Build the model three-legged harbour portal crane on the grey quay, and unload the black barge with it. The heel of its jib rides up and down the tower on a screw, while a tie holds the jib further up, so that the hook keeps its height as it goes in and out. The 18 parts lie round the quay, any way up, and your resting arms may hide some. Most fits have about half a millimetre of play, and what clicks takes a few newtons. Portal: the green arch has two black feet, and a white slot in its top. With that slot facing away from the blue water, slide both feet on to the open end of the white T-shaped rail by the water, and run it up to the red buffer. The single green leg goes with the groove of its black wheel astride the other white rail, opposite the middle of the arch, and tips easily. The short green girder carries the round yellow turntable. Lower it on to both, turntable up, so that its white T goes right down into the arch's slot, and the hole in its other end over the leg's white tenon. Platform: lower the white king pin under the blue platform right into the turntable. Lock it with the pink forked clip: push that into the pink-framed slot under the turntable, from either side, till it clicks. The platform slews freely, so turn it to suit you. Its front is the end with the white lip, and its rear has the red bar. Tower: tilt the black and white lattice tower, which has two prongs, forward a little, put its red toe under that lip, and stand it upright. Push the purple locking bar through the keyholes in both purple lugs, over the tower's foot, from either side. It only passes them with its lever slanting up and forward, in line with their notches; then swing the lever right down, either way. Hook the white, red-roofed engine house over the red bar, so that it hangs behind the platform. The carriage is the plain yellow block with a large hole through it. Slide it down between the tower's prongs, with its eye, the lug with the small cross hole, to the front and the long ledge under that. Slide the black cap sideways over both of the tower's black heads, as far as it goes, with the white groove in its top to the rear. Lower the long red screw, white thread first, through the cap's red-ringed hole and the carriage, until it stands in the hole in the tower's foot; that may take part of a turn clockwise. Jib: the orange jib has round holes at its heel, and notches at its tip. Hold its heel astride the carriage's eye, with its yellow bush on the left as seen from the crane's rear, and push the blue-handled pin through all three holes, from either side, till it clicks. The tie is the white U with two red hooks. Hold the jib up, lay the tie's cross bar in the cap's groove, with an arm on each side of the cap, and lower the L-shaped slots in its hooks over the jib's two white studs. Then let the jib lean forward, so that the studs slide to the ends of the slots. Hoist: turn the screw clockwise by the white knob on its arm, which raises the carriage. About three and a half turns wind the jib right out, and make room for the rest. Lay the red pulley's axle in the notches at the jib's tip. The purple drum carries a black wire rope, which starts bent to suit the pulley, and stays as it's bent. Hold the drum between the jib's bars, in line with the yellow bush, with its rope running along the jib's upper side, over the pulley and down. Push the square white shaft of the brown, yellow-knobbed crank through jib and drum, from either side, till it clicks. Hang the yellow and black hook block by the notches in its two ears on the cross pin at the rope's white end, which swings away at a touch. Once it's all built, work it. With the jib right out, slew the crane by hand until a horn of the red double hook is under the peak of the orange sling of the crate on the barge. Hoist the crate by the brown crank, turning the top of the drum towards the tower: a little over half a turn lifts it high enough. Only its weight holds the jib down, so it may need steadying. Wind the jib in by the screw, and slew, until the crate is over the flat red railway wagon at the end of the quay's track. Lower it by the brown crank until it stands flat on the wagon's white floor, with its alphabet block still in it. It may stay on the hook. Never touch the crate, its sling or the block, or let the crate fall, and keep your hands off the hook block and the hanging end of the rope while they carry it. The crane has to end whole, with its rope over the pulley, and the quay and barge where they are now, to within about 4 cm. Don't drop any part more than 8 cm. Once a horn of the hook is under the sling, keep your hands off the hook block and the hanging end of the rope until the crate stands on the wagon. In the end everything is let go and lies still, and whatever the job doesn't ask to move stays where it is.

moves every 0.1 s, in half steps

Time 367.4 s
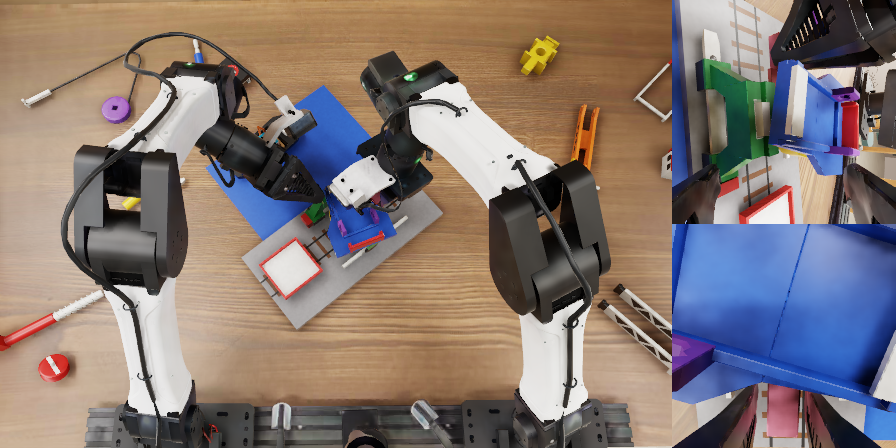C572 R511704332482597483436502577027 L487697330578555470534422447068

R512472507
R521450512500504500500
R535438516500506498500
R561456520502516494505
R579478524507524488505
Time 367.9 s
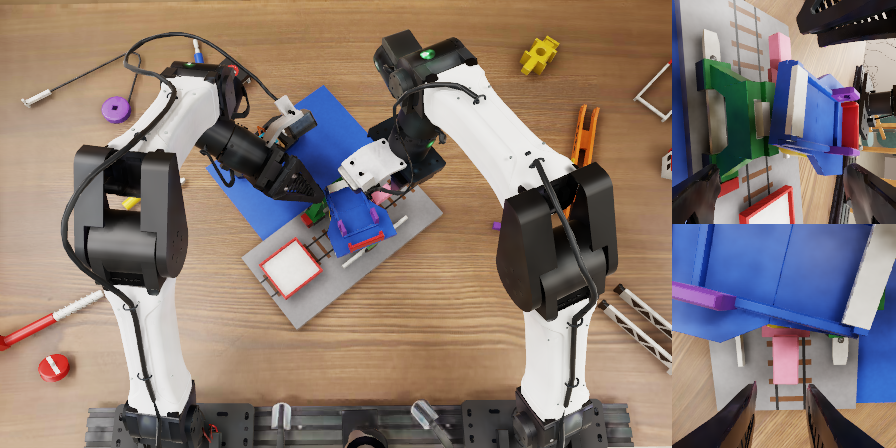C572 R516697335483597483440503580030 L487697330578555470534422447068

R579492514505526486500
R584496502501530484505
R588500496499532484505
R581500496501530486500
R585500494501530484505
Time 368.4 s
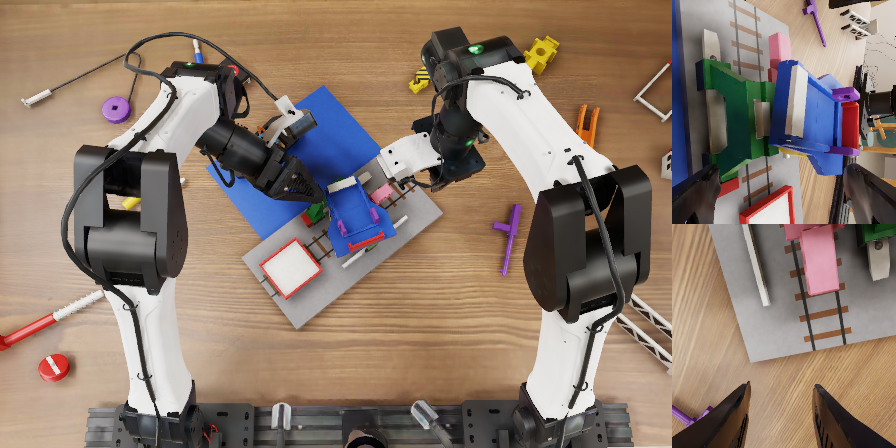C572 R532698337490598485457509590037 L487697330578555470534422447068

R587500488501532484505
R579500488501528484500
R583500484501530484505
R588502480501532482505
R580500480501530484500
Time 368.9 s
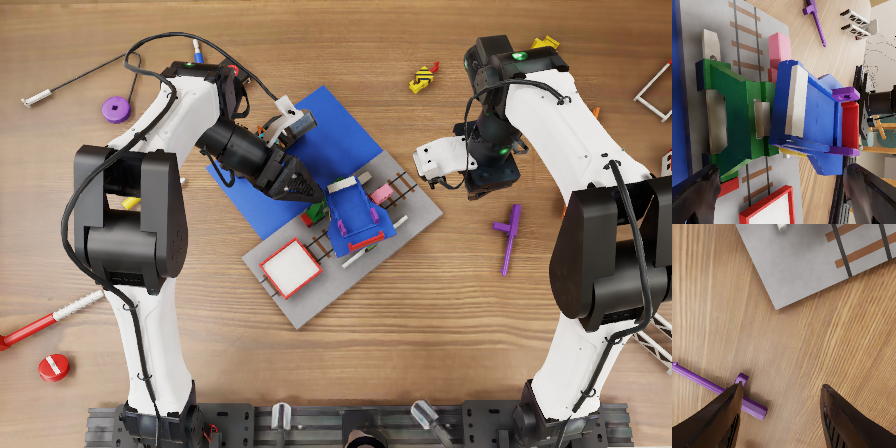C572 R547699335497599486477513597044 L487697330578555470534422447068

R582500476501532484506
R584502472501532482506
R574502471499530484500
R576502467499530482505
R581502464499532482505
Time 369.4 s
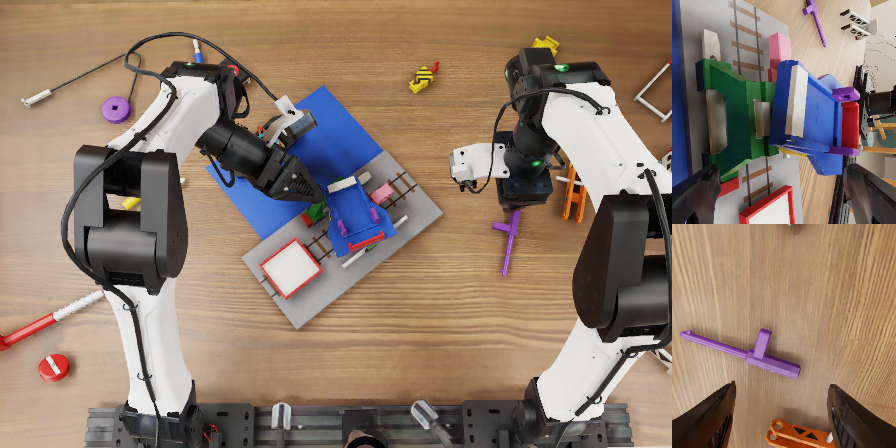C572 R562701331504599486498514599053 L487697330578555470534422447068

R573500465499528484500
R575500461499530484505
R575502453499532482505
R567502457499530484500
R567502453499530482505
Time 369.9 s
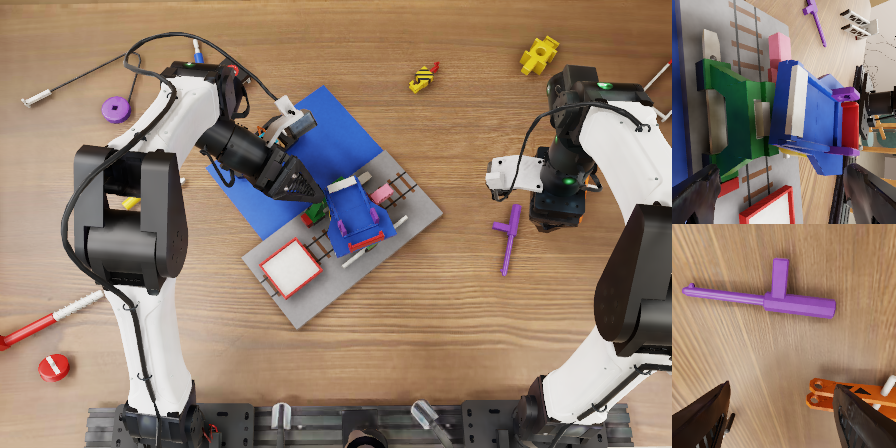C572 R576702325510598483519515597060 L487697330578555470534422447068

R570504447499532482505
R562502448497528484500
R562502444497530482500
R564504440497532480500
R556502444497528482500
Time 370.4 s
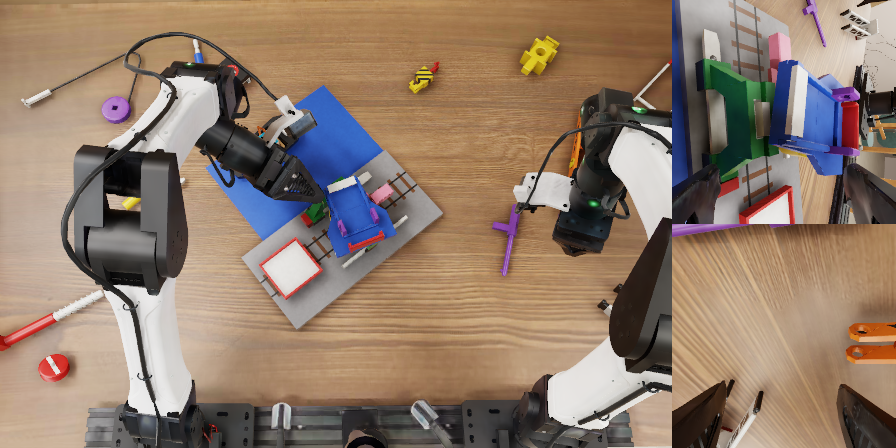C572 R588703316516596479540513591063 L487697330578555470534422447068

R556502440497530482500
R557504434497532480500
R551502437497528482500
R547502435495530482500
R543502435495528482500
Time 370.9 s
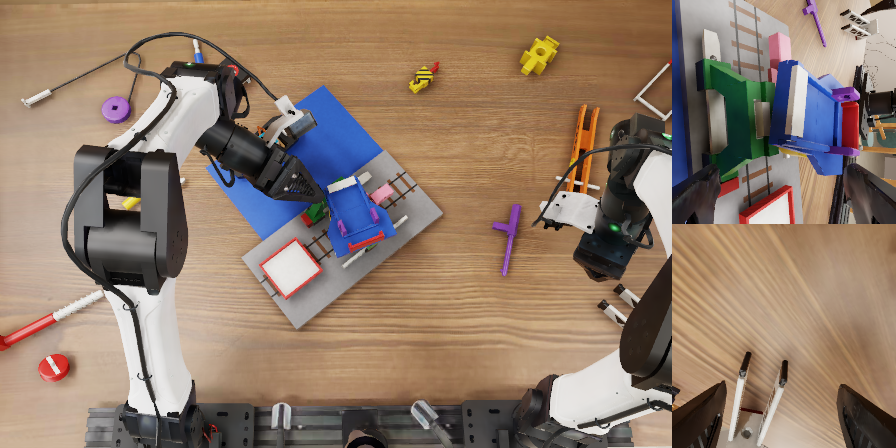C572 R597704306522594474557510581063 L487697330578555470534422447068

R541502435495528484500
R529500452497520488500
R525500460499516488500
R521502459497514488500
R519502457497514490500
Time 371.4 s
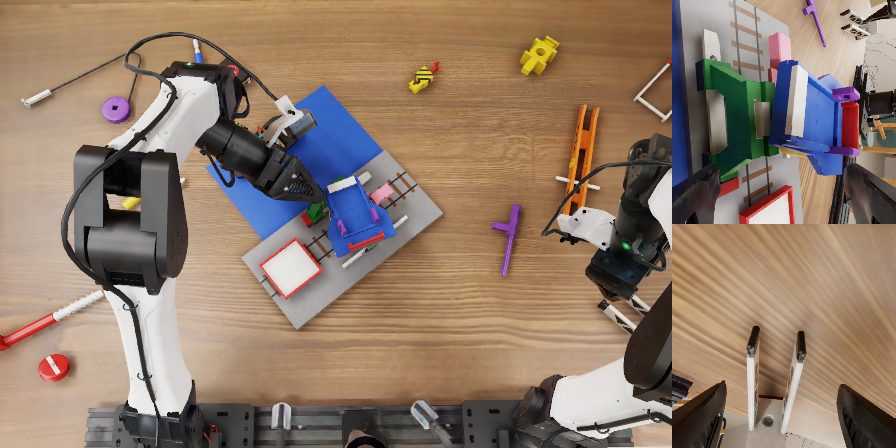C572 R602704298524592469568506573063 L487697330578555470534422447068

R517502461497512492500
R515500465497510492500
R512500467497510492500
R512500467499510492500
R512502467499510492500
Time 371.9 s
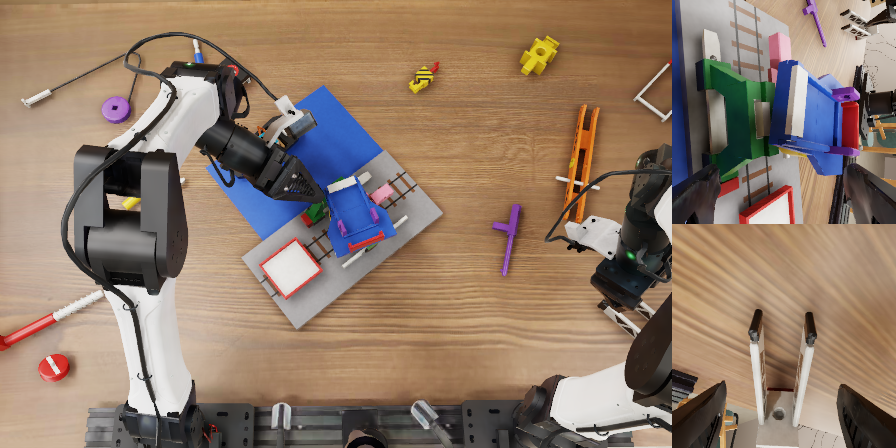C572 R605705294526591467573504569063 L487697330578555470534422447068

R510500469498508494500
R506500474496506496500
R505500480
R503500482
R503502482
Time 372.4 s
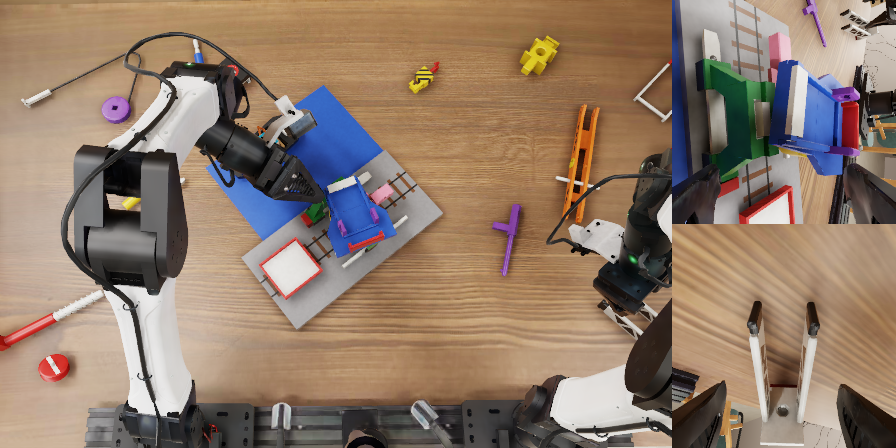C572 R605704293526590467574503567063 L487697330578555470534422447068

R503502484
R501502482
R501500486
R501500492
R500498496
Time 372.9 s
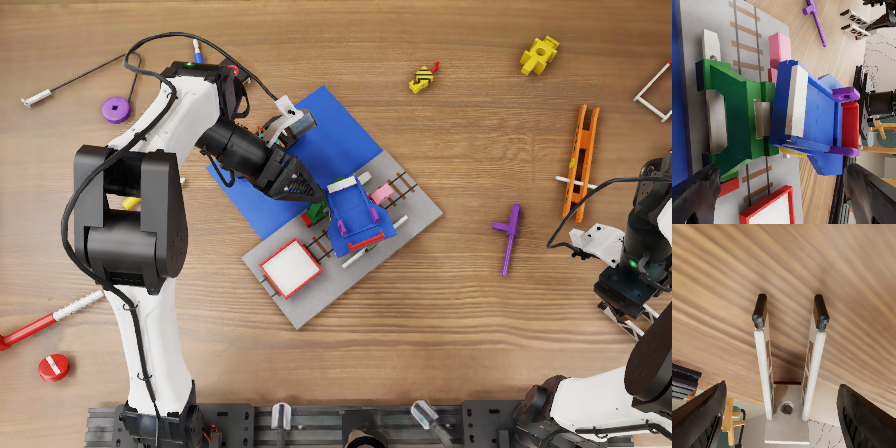C572 R606705291527590465575503566063 L487697330578555470534422447068

hold
hold
hold
hold
R506512498
R512524495502500500500
